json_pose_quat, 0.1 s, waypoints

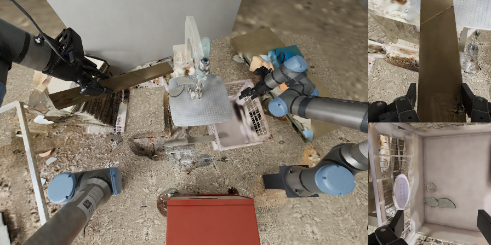R 461 -308 383, 5 34 -94, 16 -93 -33, 87. L 329 329 712, 18 -46 -87, -93 -36 -1, 56. Camera 1 74 1143, 38 -2 -92, -3 -100 1
{"right": {"position": [0.461, -0.308, 0.383], "rotation": [0.170, -0.982, -0.076, -0.036], "gripper": 0.087}, "left": {"position": [0.329, 0.329, 0.712], "rotation": [0.141, 0.795, -0.550, 0.213], "gripper": 0.056}}

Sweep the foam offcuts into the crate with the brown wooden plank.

{"right": {"position": [0.461, -0.309, 0.384], "rotation": [0.167, -0.982, -0.075, -0.036]}, "left": {"position": [0.399, 0.330, 0.703], "rotation": [0.162, 0.727, -0.642, 0.184], "gripper": 0.016}}
